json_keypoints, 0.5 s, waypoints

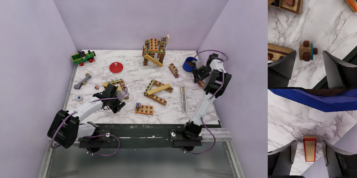R 437 -498 18, 21 13 -97, 47 -88 -1, 65. L 196 168 41, 26 -41 -87, -83 -56 1, 69. Camera -161 69 939, 48 -3 -87, -1 -100 2
{"right": {"points": [411.5, -513.7, 134.6, 416.9, -460.8, 18.9, 457.3, -535.9, 17.9]}, "left": {"points": [164.4, 216.9, 145.7, 159.3, 142.9, 41.5, 233.0, 192.3, 40.6]}}

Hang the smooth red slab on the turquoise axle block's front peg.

{"right": {"points": [412.3, -514.8, 137.3, 419.1, -462.0, 21.5, 459.5, -537.3, 21.1]}, "left": {"points": [164.8, 215.5, 146.2, 162.2, 141.3, 41.9, 235.7, 191.9, 42.3]}}
